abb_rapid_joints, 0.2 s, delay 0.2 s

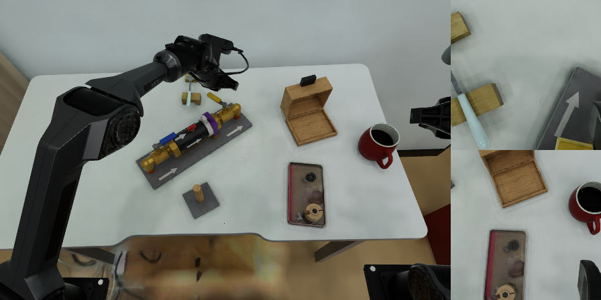R joints -5 50 -45 0 55 -1, 230 -312 366, 55 -1 -83, -8 -100 -4, 12. L joints -26 145 -119 0 39 1, 527 24 136, 41 -22 -88, -47 -88 0, 0. Camera -10 0 728, 48 2 -87, -3 -100 -3
T_ROB_R: MoveAbsJ [-5.0,49.7,-44.9,0.2,54.9,-0.8], vmax, fine, tool0;
T_ROB_R: g_MoveTo 11.6;
T_ROB_L: MoveAbsJ [-26.4,144.7,-118.8,0.3,38.5,1.2], vmax, fine, tool0;
T_ROB_L: g_MoveTo 0.0;

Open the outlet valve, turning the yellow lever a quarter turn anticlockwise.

T_ROB_R: g_MoveTo 11.3;
T_ROB_L: MoveAbsJ [-25.9,143.9,-110.2,0.2,30.7,1.9], vmax, fine, tool0;
